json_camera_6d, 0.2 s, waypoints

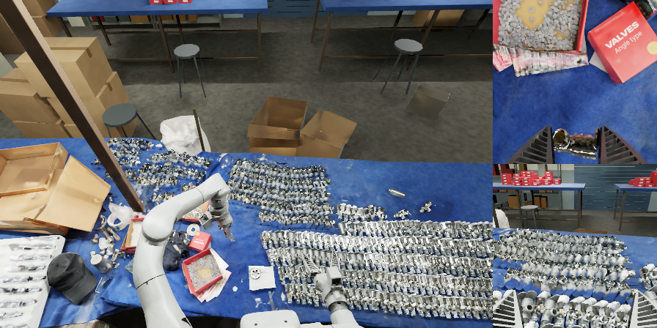R 300 372 1107, -5 -49 87, 100 -7 2, 119. L -105 328 1269, 5 67 74, -59 -58 57, 50. Camera 1301, -3 -63 -77
{"right": {"position": [0.300, 0.372, 1.107], "rotation": [-0.049, -0.869, -0.492, 0.997, -0.069, 0.023], "gripper": 0.119}, "left": {"position": [-0.105, 0.328, 1.269], "rotation": [-0.809, 0.461, -0.366, -0.586, -0.579, 0.567], "gripper": 0.050}}

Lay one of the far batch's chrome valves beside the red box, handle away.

{"right": {"position": [0.300, 0.372, 1.107], "rotation": [-0.049, -0.869, -0.492, 0.997, -0.069, 0.023], "gripper": 0.119}, "left": {"position": [-0.108, 0.337, 1.270], "rotation": [-0.898, 0.340, -0.281, -0.439, -0.628, 0.643], "gripper": 0.034}}
